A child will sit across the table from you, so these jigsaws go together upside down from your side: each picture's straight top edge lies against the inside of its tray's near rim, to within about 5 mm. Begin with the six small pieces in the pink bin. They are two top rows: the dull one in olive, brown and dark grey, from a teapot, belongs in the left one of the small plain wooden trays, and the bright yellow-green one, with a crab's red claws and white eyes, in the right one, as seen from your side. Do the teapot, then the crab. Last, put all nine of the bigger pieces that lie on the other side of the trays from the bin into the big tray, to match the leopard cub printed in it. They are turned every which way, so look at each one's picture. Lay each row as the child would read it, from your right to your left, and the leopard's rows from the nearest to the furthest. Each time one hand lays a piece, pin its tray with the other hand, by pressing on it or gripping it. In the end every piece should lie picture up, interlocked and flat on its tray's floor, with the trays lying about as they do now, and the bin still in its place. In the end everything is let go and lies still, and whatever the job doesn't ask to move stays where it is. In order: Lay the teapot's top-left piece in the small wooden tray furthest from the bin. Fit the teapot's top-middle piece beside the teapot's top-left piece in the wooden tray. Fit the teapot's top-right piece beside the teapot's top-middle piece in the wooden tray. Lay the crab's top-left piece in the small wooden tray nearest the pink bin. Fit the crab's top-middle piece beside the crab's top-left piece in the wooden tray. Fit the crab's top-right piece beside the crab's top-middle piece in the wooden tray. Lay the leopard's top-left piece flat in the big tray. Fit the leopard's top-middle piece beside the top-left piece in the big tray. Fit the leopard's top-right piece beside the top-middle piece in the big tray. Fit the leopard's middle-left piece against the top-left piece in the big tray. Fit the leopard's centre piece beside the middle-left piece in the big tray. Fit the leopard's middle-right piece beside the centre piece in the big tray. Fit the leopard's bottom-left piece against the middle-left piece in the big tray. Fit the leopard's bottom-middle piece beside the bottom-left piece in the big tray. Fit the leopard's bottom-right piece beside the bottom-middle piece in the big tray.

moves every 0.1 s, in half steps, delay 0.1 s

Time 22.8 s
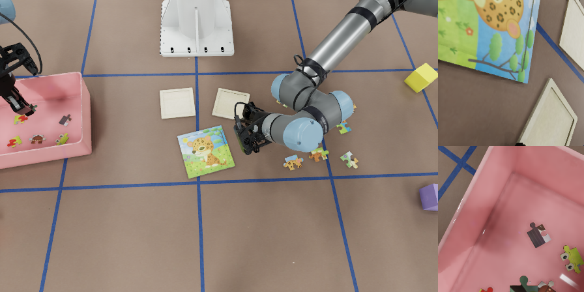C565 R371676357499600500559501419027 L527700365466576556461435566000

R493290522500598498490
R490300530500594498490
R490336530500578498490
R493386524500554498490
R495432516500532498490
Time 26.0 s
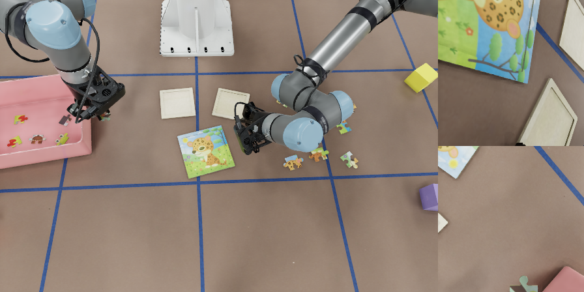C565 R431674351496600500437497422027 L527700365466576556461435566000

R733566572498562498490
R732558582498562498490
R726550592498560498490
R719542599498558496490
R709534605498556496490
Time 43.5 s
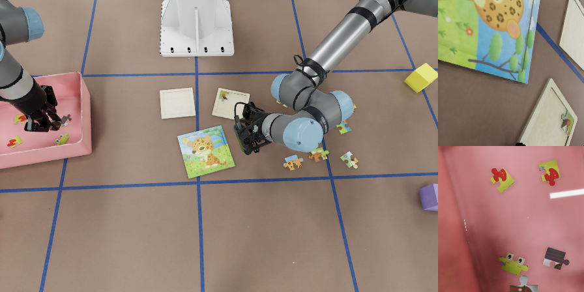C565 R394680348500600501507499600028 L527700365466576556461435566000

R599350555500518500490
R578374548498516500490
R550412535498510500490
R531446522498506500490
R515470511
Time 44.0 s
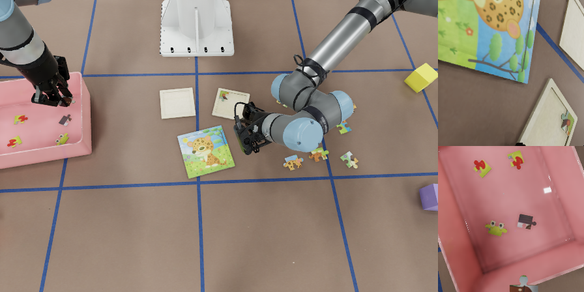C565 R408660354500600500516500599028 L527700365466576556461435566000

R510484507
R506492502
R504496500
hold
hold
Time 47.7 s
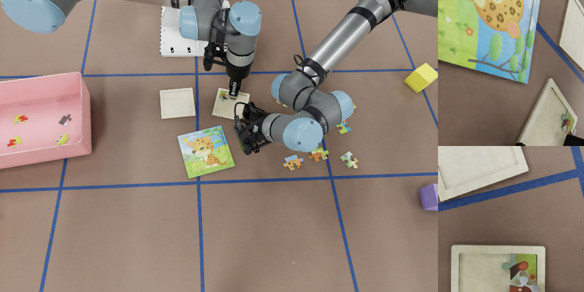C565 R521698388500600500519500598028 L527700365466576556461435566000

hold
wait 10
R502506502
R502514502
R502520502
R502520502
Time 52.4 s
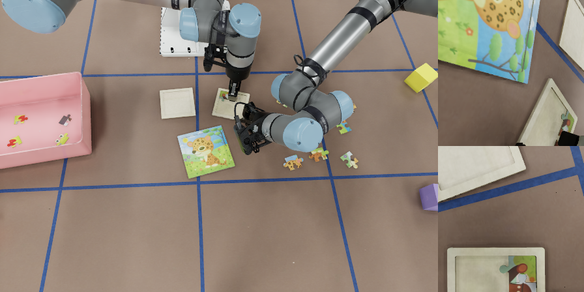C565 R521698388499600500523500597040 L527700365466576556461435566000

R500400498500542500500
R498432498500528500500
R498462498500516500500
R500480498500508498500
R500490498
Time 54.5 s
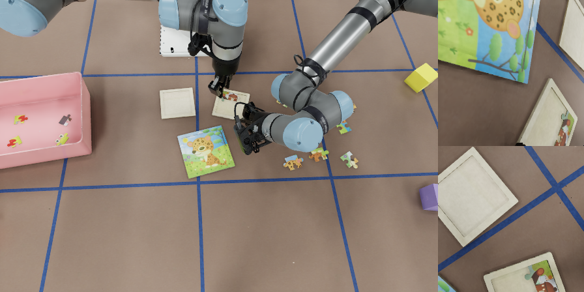C565 R507686380499600500555500583040 L527700365466576556461435566000

R288492407500572502500
R260478410498580502500
R305478428498566502500
R273462430498578500500
R249446437498586500500
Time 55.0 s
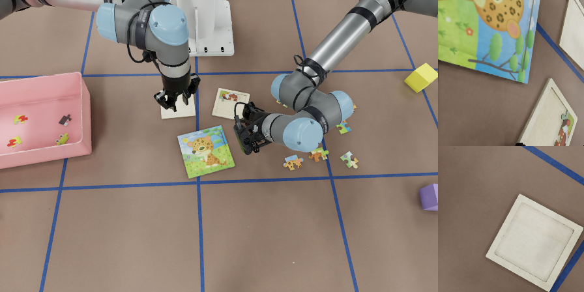C565 R475685366498600500582502557040 L527700365466576556461435566000

R298452454498570500500
R274436460498580500500
R265422474498586498500
R250406485498594498500
R304422492500574498500
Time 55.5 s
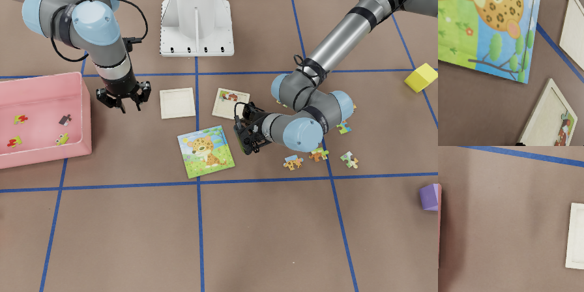C565 R441677359498600500598502520040 L527700365466576556461435566000

R312416504500574498500
R329414515500570498500
R341414522498568498500
R363420525498560498500
R397436521498548498500
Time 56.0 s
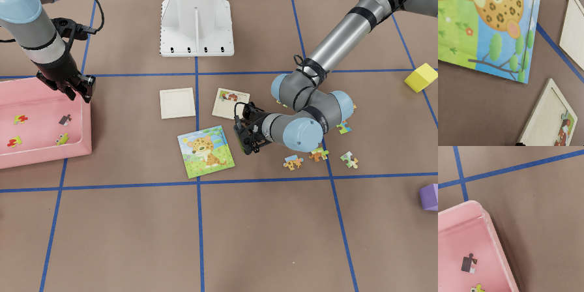C565 R412664359499600501598501480040 L527700365466576556461435566000

R433456515500532498500
R463474510500518498500
R482484505500510498500
R492492504
R498494502
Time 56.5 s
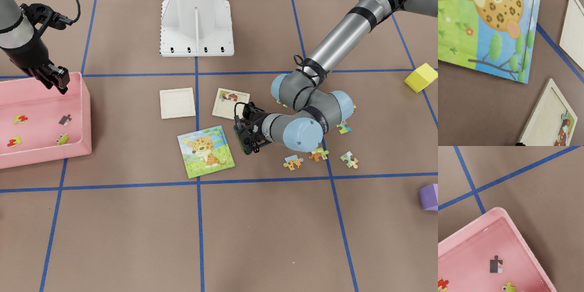C565 R401658361500600500594501465040 L527700365466576556461435566000

hold
hold
hold
hold
hold
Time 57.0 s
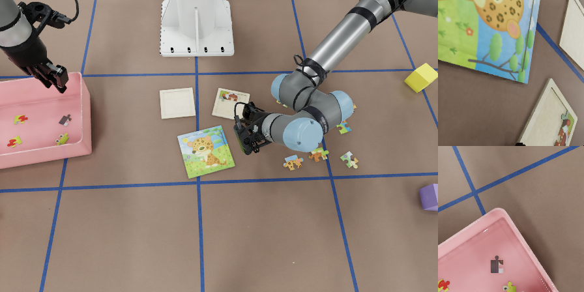C565 R401658361500600500593500464040 L527700365466576556461435566000

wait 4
R496520496
R487568487
R467632478
R443694475
R419732480
R429690486
R420678496
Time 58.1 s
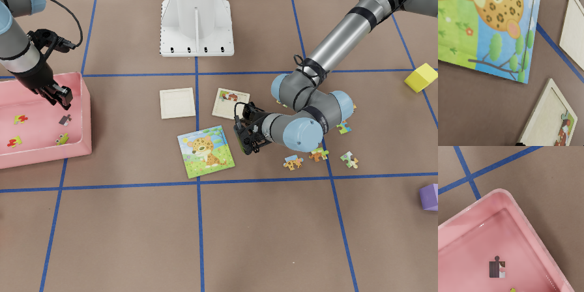C565 R396677358500600500593500464040 L527700365466576556461435566000

R432640503
R448598505
R464562504
R478534505
R488518503
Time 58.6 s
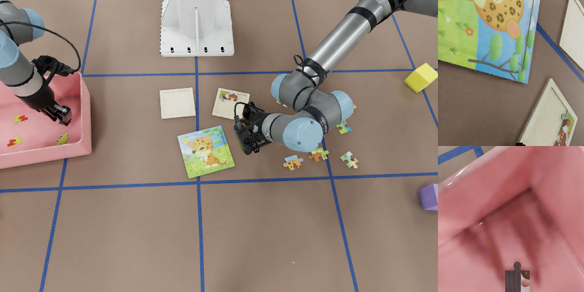C565 R388697358500600500593500464040 L527700365466576556461435566000

R494510502
R496506502
R496504502
hold
hold
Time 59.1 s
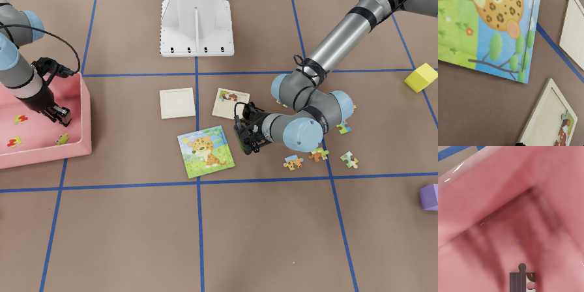C565 R386698358500600500593500464040 L527700365466576556461435566000

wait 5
R504504502
R507514510
R509520516
R507520514
R503514510
R502510506
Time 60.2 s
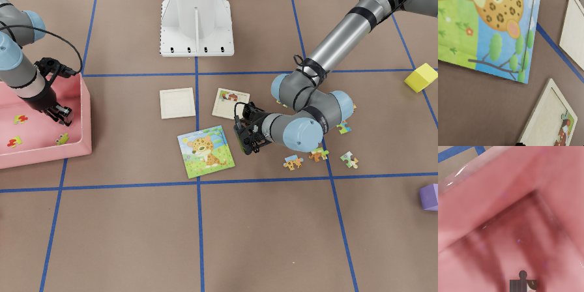C565 R387700360500600500593500464040 L527700365466576556461435566000

R500506502
hold
hold
hold
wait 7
R500500500500500500461
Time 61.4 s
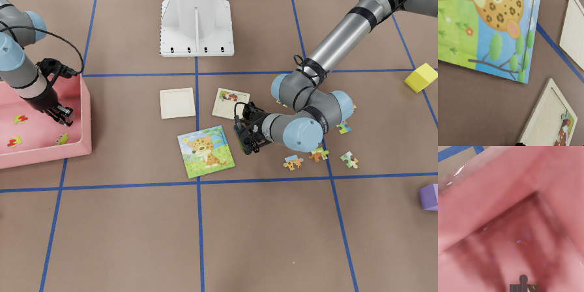C565 R387701360500600500593500464040 L527700365466576556461435566000

R500500500500500500461
R500500500500500500461
hold
R500498500500500500470
R500498500500500500473
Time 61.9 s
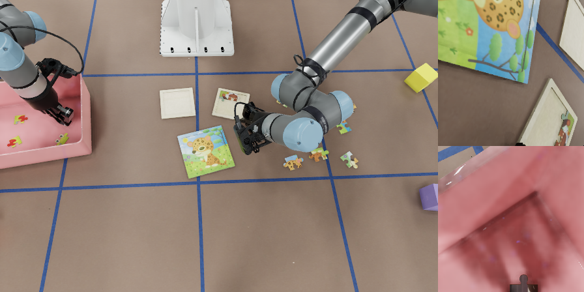C565 R387701360500600500593500464027 L527700365466576556461435566000

R500498500500500500473
R500498500500500500473
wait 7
R502496500
R504484496500492500490
R510466493500484500490
R517444489500474500490
R523420485500464500490
R527398483500456500490
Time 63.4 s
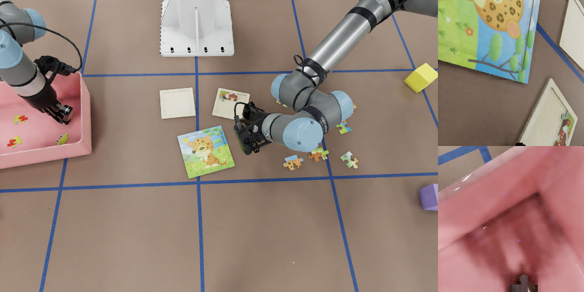C565 R388697360500600500595500469027 L527700365466576556461435566000

R529378483500448500490
R529362485500440500490
R527350489500436500490
R522342495500432500490
R518338501500430500490
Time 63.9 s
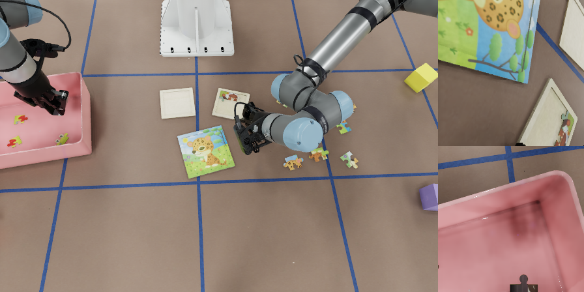C565 R392679357500600500600500496027 L527700365466576556461435566000

R514340509500432500490
R509344514500434500490
R505354518500438500490
R501368520500442500490
R499386522500450498490
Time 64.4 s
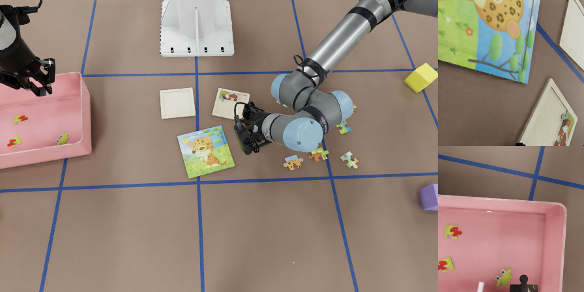C565 R394656358499600500595500531027 L527700365466576556461435566000

R497406520500458498490
R497432516500470498490
R499456510500480500490
R500474506500490500490
R500486502
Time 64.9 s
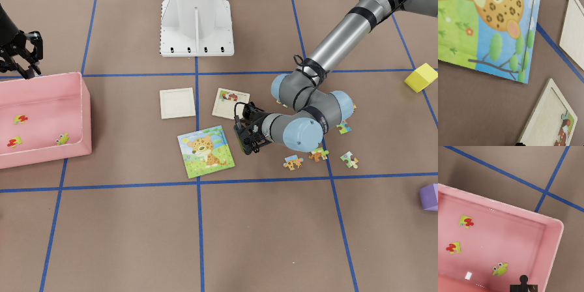C565 R393643361500600500587500549027 L527700365466576556461435566000

R502494500
R502496500
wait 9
R502504498500498500490
R508510494500492500490
R521522487500484500490
R535536480500472502490
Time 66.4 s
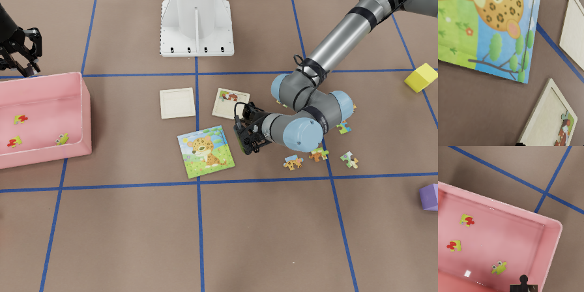C565 R394641361500600500586500551027 L527700365466576556461435566000

R553550473500462502490
R572564468500450502490
R590578463502440504490
R608588461502430504490
R626598460502420504490
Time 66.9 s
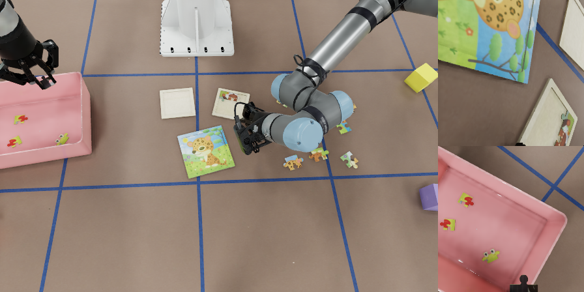C565 R402649357499600500573500568027 L527700365466576556461435566000

R646606465502412504490
R664612470502404502490
R681616479502398502490
R695618488502394502490
R708618501502390502490
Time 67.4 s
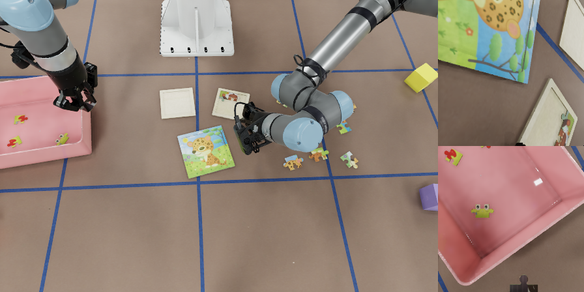C565 R424665352497600500535501594027 L527700365466576556461435566000

R720616513504388502490
R729610528504386500490
R736604542504386500490
R682576539502412500490
R684570549502414500490
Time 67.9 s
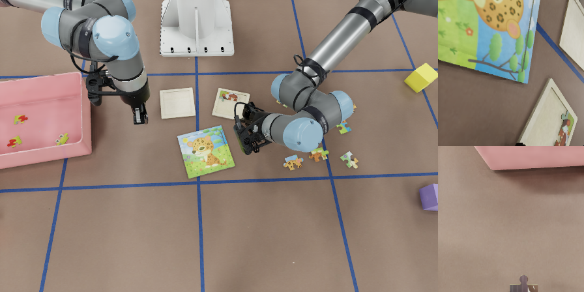C565 R457681353497600500478499598027 L527700365466576556461435566000

R685566560502412500490
R701564572502406498490
R710560587502402498490
R711554597502402498490
R703546603502404498490
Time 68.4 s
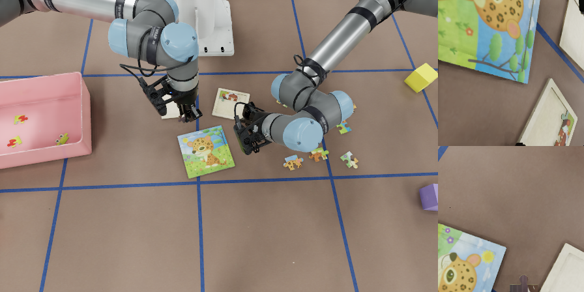C565 R486691362497600500436499577027 L527700365466576556461435566000

R691536604502410498490
R675528603502416498490
R657520598502424498490
R638514591502434498490
R616510580502444498490
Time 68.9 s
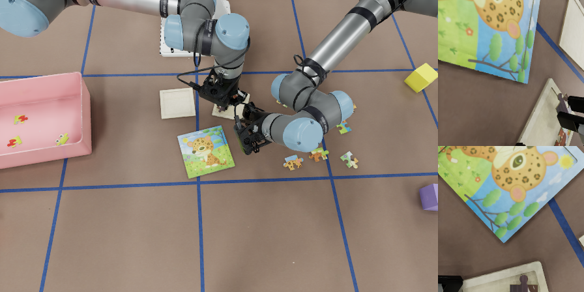C565 R512696376499600500410499544027 L527700365466576556461435566000

R591506565500456498490
R566504547500468498490
R540504532500480498490
R523502519500488500490
R511502511500494500490
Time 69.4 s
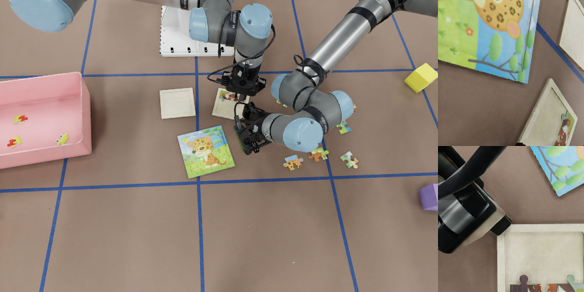C565 R527698386500600500402500520027 L527700365466576556461435566000

R506502506
R504502504
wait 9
R500504500
R500514500
R498520500
R498518500
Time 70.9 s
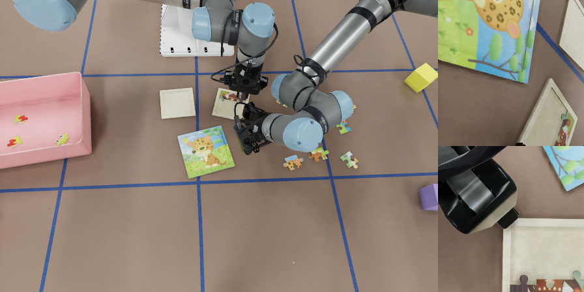C565 R528698387500600500402500518027 L527700365466576556461435566000

R498514500
R498508500
R498506500
hold
hold
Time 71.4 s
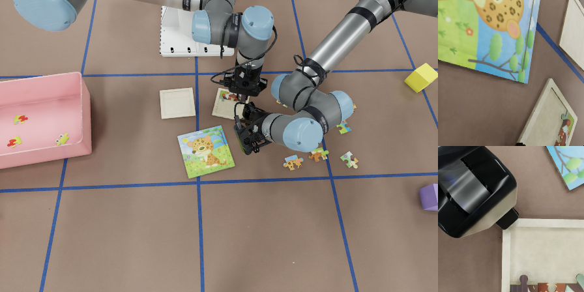C565 R528700387500600500402500518027 L527700365466576556461435566000

hold
hold
hold
hold
hold
hold
hold
hold
hold
hold
hold
hold
hold
hold
R502500500
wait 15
R500500500500500500514
R500500500500500500513
R500500500500500500513
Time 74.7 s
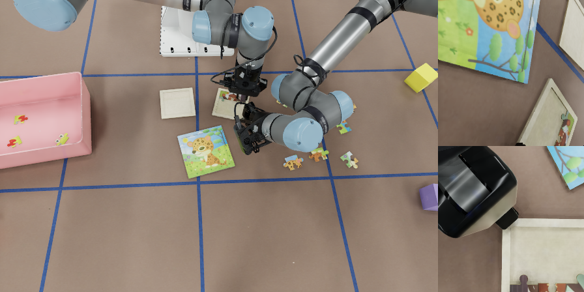C565 R528700387500600500402500518027 L527700365466576556461435566000

R500500500500500500513
R500500500500500500512
hold
hold
hold
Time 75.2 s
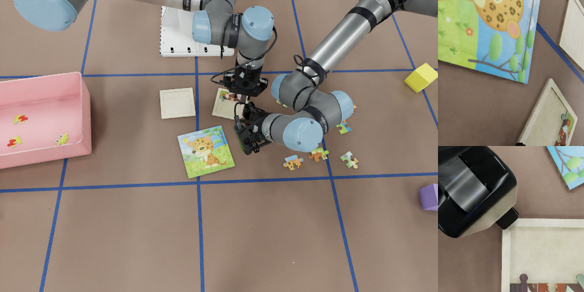C565 R528700387500600500402500518040 L527700365466576556461435566000

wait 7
R502466500
R502404500
R500370500
R500384498
R500416498
R500450498
R500474498
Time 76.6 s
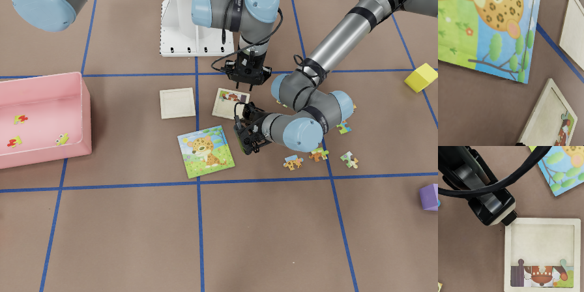C565 R528687387499600500402499518040 L527700365466576556461435566000

R500486498
R500492498
R500496498
R500498498
hold
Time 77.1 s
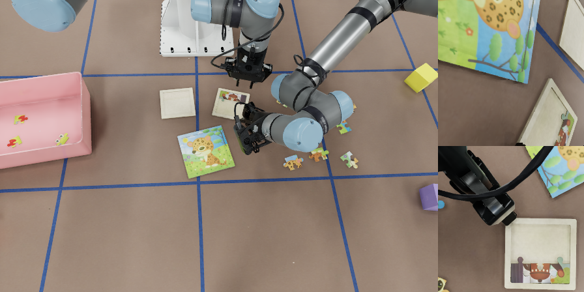C565 R528684387500600500402500518040 L527700365466576556461435566000

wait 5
R488504491
R454510468500508502500
R399518431500516502500
R331524393500526504500
R263522358500536504500
R296516381500530504500
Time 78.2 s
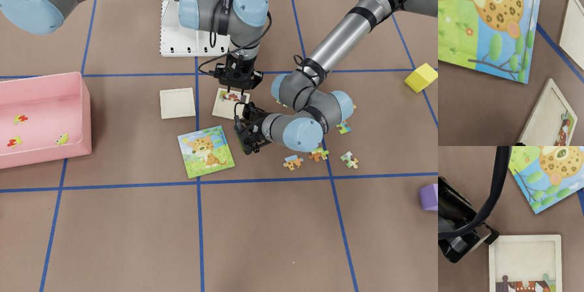C565 R518686380499600500403499523040 L527700365466576556461435566000

R248504369500538504500
R311498406500528502500
R255484395500536502500
R312484424500528502500
R252466415498538502500
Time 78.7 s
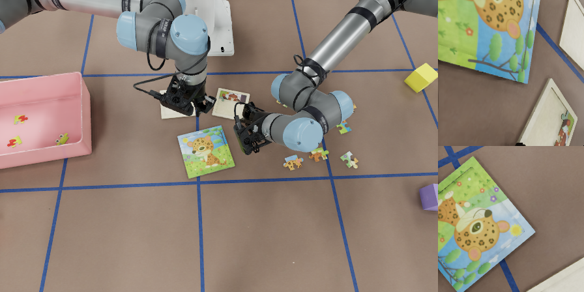C565 R484687362497600500408497540040 L527700365466576556461435566000

R307470438498530500500
R249450435498540500500
R306458454500530500500
R258434458500538500500
R227412472500544498500
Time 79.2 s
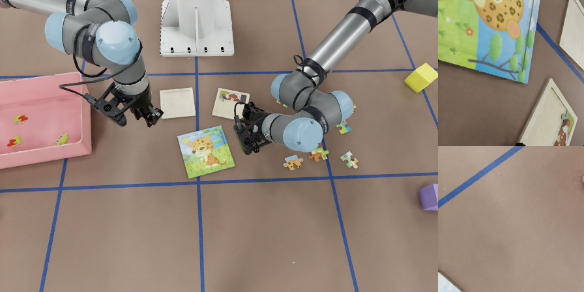C565 R451682351497600500416497555040 L527700365466576556461435566000

R275424482500538498500
R260408498500542498500
R269400514498542496500
R278394525498542496500
R306400532498538496500
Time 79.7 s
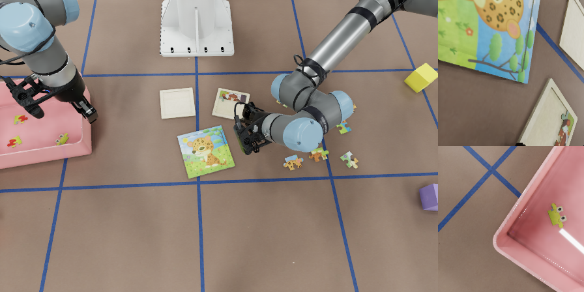C565 R415670349498600501430498571040 L527700365466576556461435566000

R354418531500530496500
R405444525500520498500
R445466517500512498500
R471482511500506500500
R486492505
